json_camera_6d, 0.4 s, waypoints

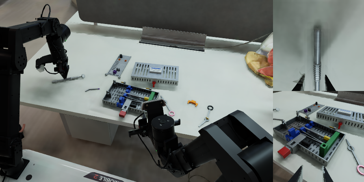R 42 86 780, -23 -43 87, 97 -18 17, 25. L -325 -74 1007, 0 72 69, -28 -66 69, 26. Camera 690, 0 -71 -70
{"right": {"position": [0.042, 0.086, 0.780], "rotation": [-0.083, -0.884, -0.459, 0.969, -0.178, 0.169], "gripper": 0.025}, "left": {"position": [-0.325, -0.074, 1.007], "rotation": [-0.959, 0.196, -0.207, -0.285, -0.660, 0.695], "gripper": 0.026}}

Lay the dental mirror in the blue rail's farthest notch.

{"right": {"position": [0.041, 0.086, 0.780], "rotation": [-0.082, -0.885, -0.458, 0.969, -0.178, 0.170], "gripper": 0.026}, "left": {"position": [-0.324, -0.057, 1.029], "rotation": [-0.959, 0.205, -0.198, -0.285, -0.668, 0.687], "gripper": 0.027}}
